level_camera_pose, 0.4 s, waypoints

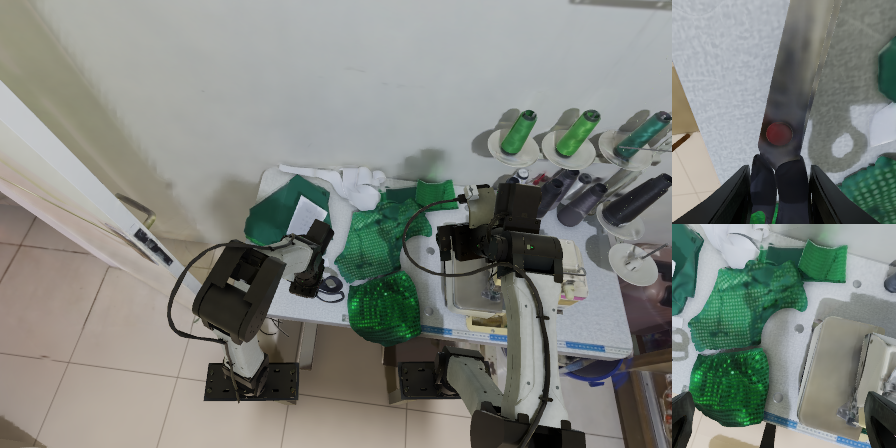R 257 698 336, -10 84 53, 99 1 16, 98. L -70 973 320, 2 100 3, 24 -3 97, 35. Camera 1048, 0 89 46, 100 0 0
R564674334490584553599501516098 L482743330502600503524497597035

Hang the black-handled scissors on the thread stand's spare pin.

R541691339451553570583503556098 L496718343499600501536499593020
